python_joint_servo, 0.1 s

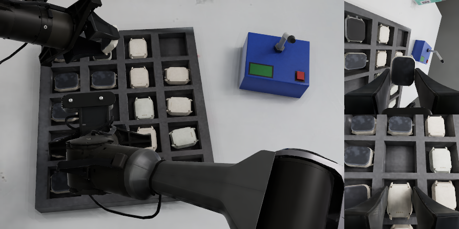R joints 53 122 -83 -37 49 87, 250 89 55, 50 5 -86, 9 -100 -1, 37. L joints -1 106 -69 -61 51 11, 389 87 156, 25 -72 -64, 20 -61 76, 38. Camera -10 0 724, 41 -5 -91, -1 -100 5
right.servo_j([0.930, 2.125, -1.444, -0.649, 0.852, 1.524])
right.gripper.move(0.037)
left.servo_j([-0.021, 1.850, -1.210, -1.071, 0.887, 0.195])
left.gripper.move(0.038)

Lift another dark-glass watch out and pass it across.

right.servo_j([0.927, 2.146, -1.434, -0.657, 0.818, 1.540])
right.gripper.move(0.026)
left.gripper.move(0.027)
